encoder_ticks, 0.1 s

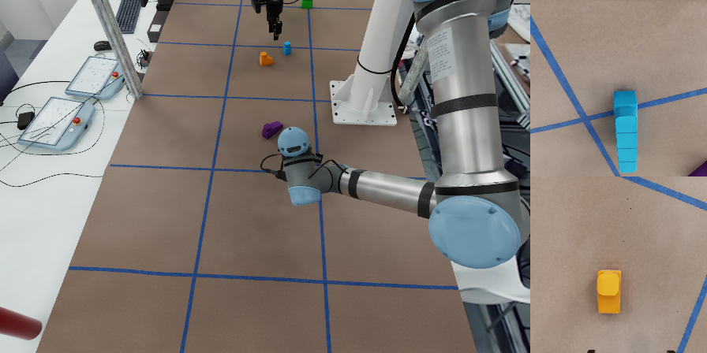R joints 38 -77 117 -93 115 41, 393 -303 129, 0 0 -100, 34 -94 0, 64. L joints -45 -77 -105 -159 -142 -153, 280 422 134, -17 -52 -84, 95 -31 0, 62. Camera 384 1103 993, 2 -57 -82, -100 -4 1
2483,1174,3385,992,3352,2511,64,1541,1168,857,240,435,311,62

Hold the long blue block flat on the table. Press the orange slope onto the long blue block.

2469,1199,3373,981,3349,2516,62,1574,1168,861,182,477,230,59
